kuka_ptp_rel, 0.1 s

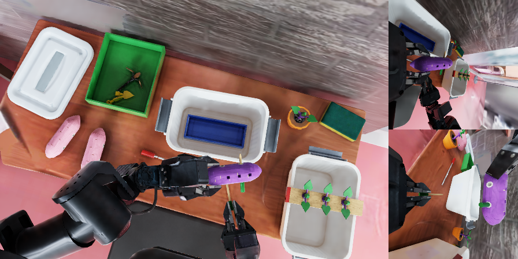R joints 42 -22 29 -105 0 -4 -12, 200 -75 37, 78 38 -50, 43 -90 0, 9. L joints 14 29 -35 -144 -14 59 -42, 256 0 194, 26 -71 -66, -94 -34 0, 43. Camera 203 27 1049, 17 5 -99, 27 -96 0

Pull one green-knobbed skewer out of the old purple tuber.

R: PTP_REL {A1 -0.75, A2 0.45, A3 0.15, A4 2.17, A5 -0.02, A6 -1.45, A7 0.16}
R: GRIP(0.0)
L: GRIP(0.0)
